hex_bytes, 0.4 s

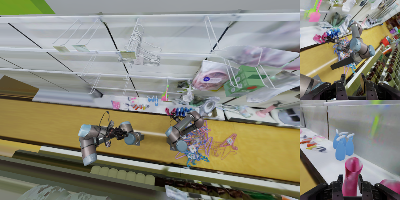R 292 1597 369, -52 45 73, 79 -7 61, 37. L -253 767 1, 70 71 -8, 55 -61 -58, 36. Camera 1898, -6 92 38, 100 6 0

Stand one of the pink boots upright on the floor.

84F7E68D581F78D7EB932800800800800800800947
